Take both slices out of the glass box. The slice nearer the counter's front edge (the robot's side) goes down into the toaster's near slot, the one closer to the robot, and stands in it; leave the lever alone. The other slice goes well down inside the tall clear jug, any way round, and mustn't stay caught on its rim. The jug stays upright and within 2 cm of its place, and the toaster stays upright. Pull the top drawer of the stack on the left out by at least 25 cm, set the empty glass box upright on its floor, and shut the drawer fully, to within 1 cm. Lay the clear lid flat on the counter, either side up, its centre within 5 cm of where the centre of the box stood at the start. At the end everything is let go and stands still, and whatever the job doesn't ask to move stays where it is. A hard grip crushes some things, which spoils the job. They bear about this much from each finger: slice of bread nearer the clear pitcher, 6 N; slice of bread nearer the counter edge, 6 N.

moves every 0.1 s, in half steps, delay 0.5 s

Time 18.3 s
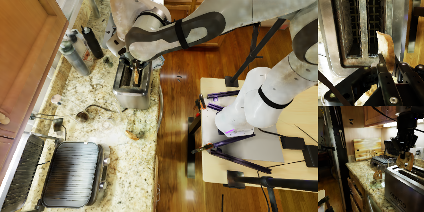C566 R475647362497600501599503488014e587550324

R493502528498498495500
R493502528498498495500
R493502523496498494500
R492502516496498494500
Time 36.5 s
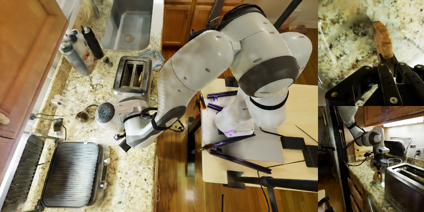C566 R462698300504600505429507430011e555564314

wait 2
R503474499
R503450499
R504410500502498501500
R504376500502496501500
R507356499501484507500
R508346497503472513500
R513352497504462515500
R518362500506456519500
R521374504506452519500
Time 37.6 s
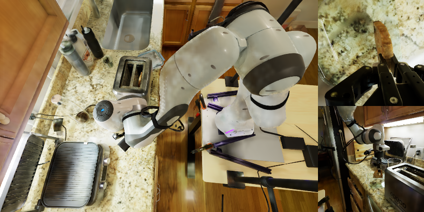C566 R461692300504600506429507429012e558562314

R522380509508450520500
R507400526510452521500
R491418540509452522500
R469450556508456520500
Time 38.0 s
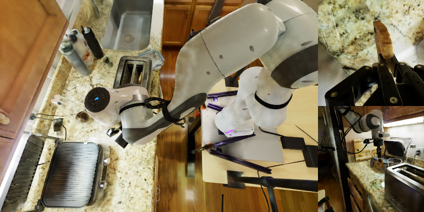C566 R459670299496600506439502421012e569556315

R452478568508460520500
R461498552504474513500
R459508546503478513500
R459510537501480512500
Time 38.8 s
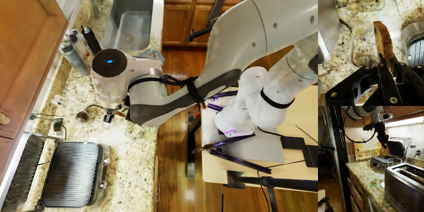C566 R454645309475597506477500403012e585551317

R467504517501488507500
R467504517501490507500
R467504517501492507500
R468504515499492506500
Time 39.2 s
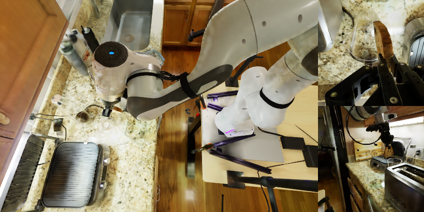C566 R450646314471596504486500401012e583551318

R468504515500492504500
R468502515500492504500
R472502511500494504500
R475502505
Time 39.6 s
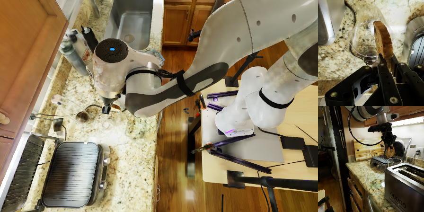C566 R447646316469595503491500400012e582551318

R479504501
R482504500
R482504500
R482504500
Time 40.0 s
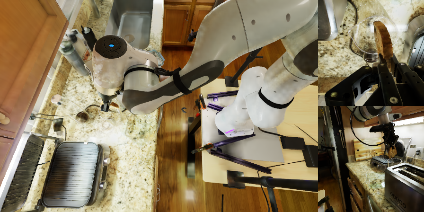C566 R445646319468595502494500400012e580552319

R485504499
R489502499
R494500499
hold
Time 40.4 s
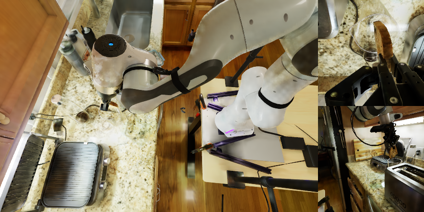C566 R445646319467594502495500400012e580552319

hold
hold
hold
hold
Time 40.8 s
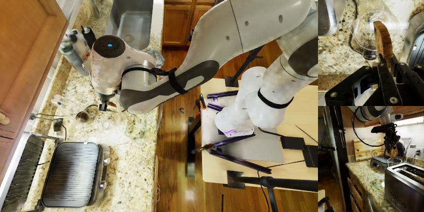C566 R443647319466594501495500400012e578552319

hold
hold
hold
hold
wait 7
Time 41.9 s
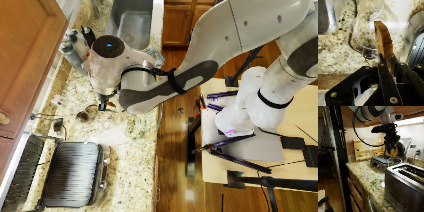C566 R442647319466594501496500400012e578552319

R501522503
R496544503
R496572503
R495592502
R493600501
R493594501
R495568502
R495554502
R495546502
R495532502
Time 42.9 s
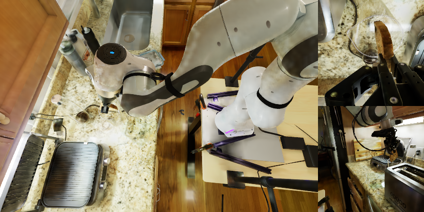C566 R443655319467594501495500400012e575553319

R496534503
R496534503
R497534501
R497528501
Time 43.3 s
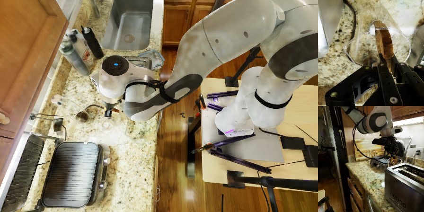C566 R442665319467594501496499400012e570555319

R497526501
R497526501
R497528501
R497530501
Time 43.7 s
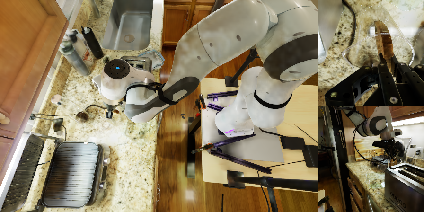C566 R442669319467594501495499400012e568556319

R497526501
R497520501
R497514501
R497512501
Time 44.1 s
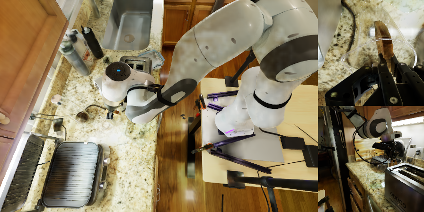C566 R442672319467594501496499400012e567557319

R499508502
R499506502
hold
hold
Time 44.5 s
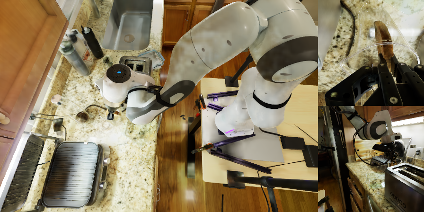C566 R442674319467594501495499400012e565557319

hold
hold
R500498500500502500507
R500498500500502500507
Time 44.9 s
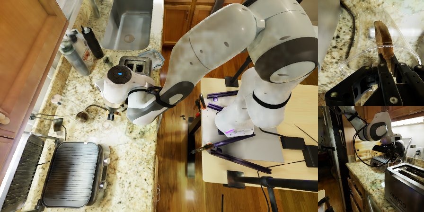C566 R442675319466594501496500400012e565558319

R500500500500502500505
hold
hold
hold
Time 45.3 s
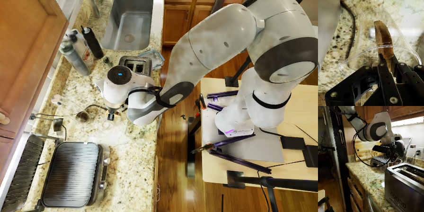C566 R442675319466594501496500400013e565558319

hold
hold
hold
hold
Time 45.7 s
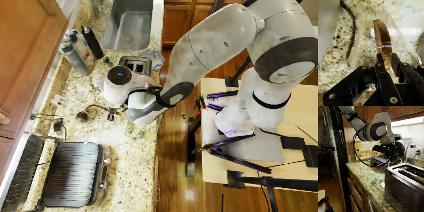C566 R442675319466594502495500400019e565558319

R502482501500500496500
R502466501500500491500
R500448504499498479500
R499434506499498470500
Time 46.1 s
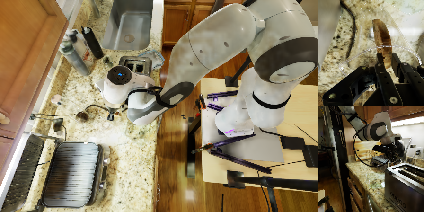C566 R442675319466594502495500400019e565558319

R496444504497498474500
R495462502497498483500
R498484499496498489500
R502498496497496492500
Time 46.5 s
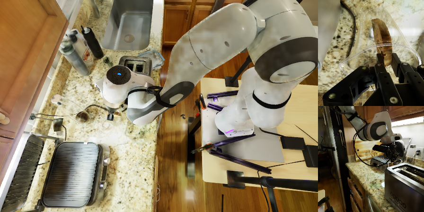C566 R442674320467595502495500400019e565558319

R502500496496496494500
R500500496496496494500
R497498496496498496500
R496498498
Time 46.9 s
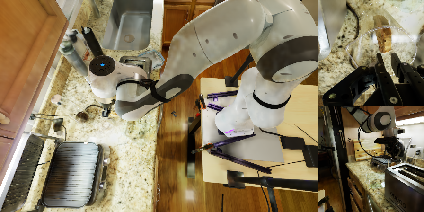C566 R441667321476597503494501400019e566557319

hold
hold
R500502496
hold
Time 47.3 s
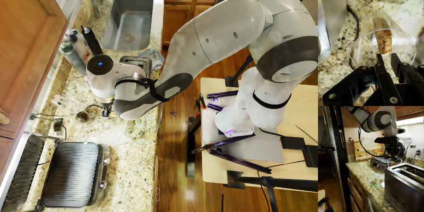C566 R442667321478598502494501400019e565557319

hold
hold
hold
hold
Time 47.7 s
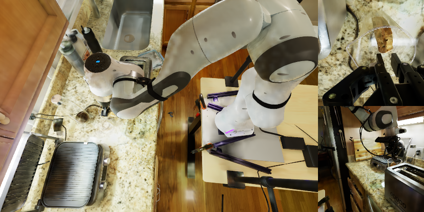C566 R441666321479598501495500400019e565558319

hold
hold
hold
hold
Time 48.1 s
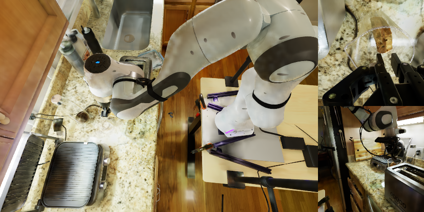C566 R441667320480598501495500400019e565558319

hold
hold
R502500501502500501481
R502500501502500501481
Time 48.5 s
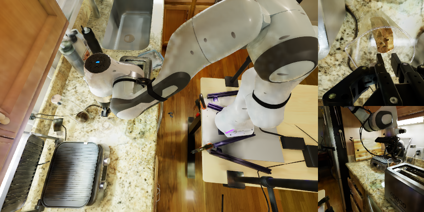C566 R441667320480598501495500400019e565558319

R502500501502500501485
R502500501502500501494
hold
hold
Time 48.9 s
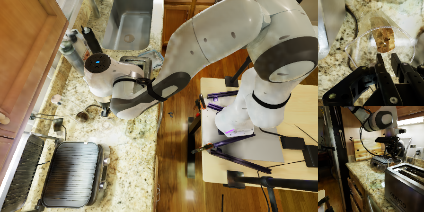C566 R441667320480598501495500400017e565558319

hold
hold
hold
hold
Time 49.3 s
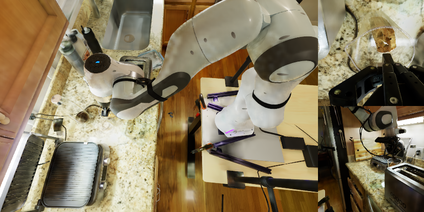C566 R441667320480598501495500400000e565558319

hold
R500514500
R500530500
R500530500
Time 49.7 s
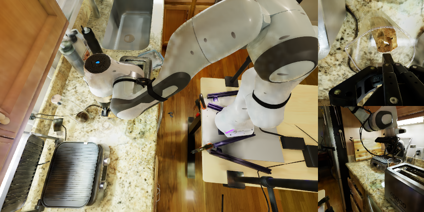C566 R441667320480598501495500400000e565558319

R497534501
R495536502
R493528501
R493530501
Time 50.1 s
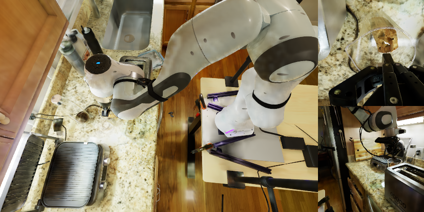C566 R441667320479598501495500400000e564558319

R490528502
R490528502
R490528502
R490528502
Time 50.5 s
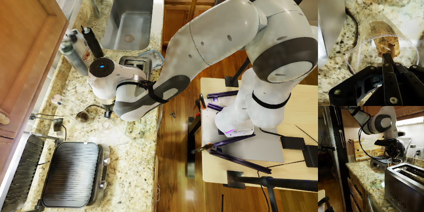C566 R442671320479598501495500400000e564558319

R490528502
R492524503
R492518503
R492512503
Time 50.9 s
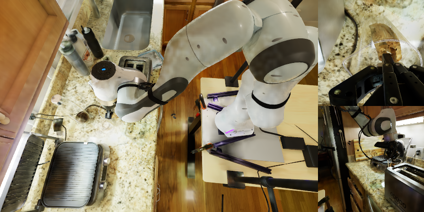C566 R443674320479598501495500400000e562559319

R492508503
R492506503
R492506503
R493506501
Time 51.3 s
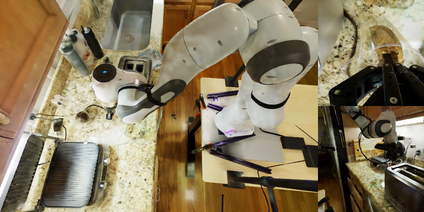C566 R442677320479598501495500400000e561560319

R493502501
R493500501
R493498501
R495498502
hold
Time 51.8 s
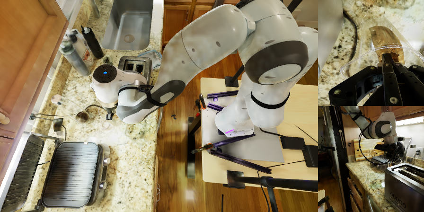C566 R442678320479598501495500400000e560560319

hold
hold
hold
hold
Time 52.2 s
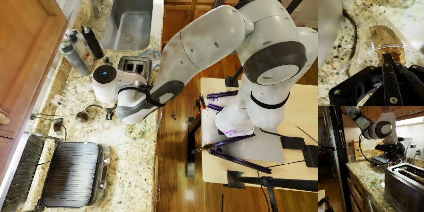C566 R442678320479598501495500400000e560560319

hold
R505476498
R505450498
R516420495
R529394492
R554400482500498500500
R576416473
R597454459501486494500
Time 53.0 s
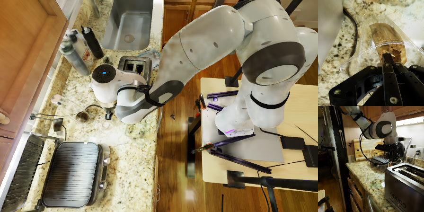C566 R441678321479598501495500400000e560560319

R610486450504478488500
R613508445505468485500
R609520443506460483500
R606522446505458480500
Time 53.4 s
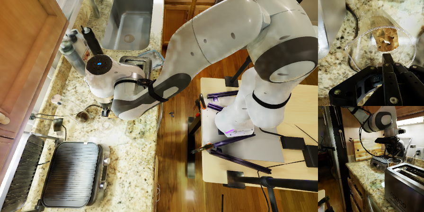C566 R442665320478597502495501400000e566557319

R605522448505456480500
R603522447507456481500
R603520447507454481500
R603520447507454481500
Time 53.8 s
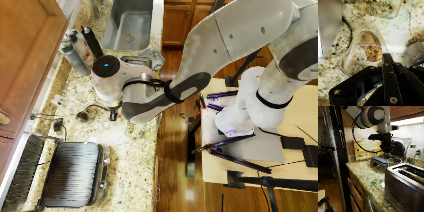C566 R453663313482598501504502400000e574554318

R602520448507454481500
R601520450507456481500
R599522451507456481500
R597524450506458483500
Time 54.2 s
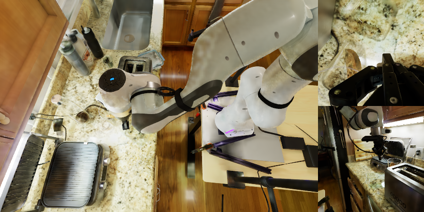C566 R465667305492600502524504403000e578552316

R594526451507458486500
R592532450506460487500
R591534452507462490500
R589538453506464492500
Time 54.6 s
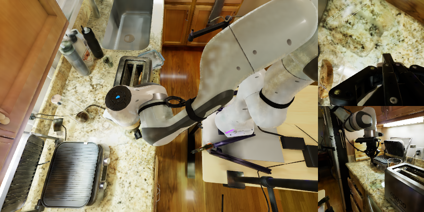C566 R477671296501600505544504410000e581552315

R583542455506466496500
R577546454504468500500
R568552454504470504500
R565558452504472506500
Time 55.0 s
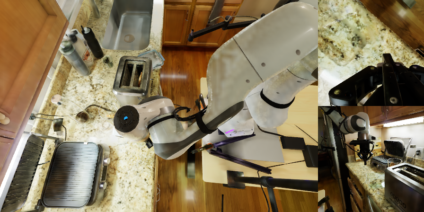C566 R487676288507599509560503420000e582551313

R560562452504476509500
R556568450504480511500
R552574450503484513500
R550576449500486513500
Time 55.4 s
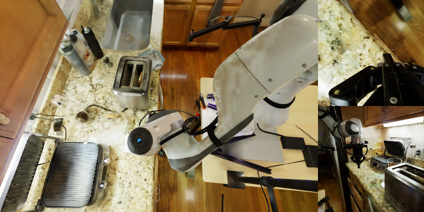C566 R498683280509599514572503431000e583551311

R548578448499488515500
R548578448499488515500
R548576448500488513500
R548576444500488513500
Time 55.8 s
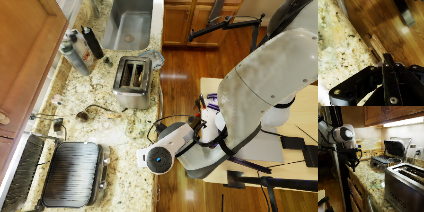C566 R506692273504598518580508440000e582552309

R547576443499488515500
R542576438500486518500
R536576437499484520500
R524572429498480526500
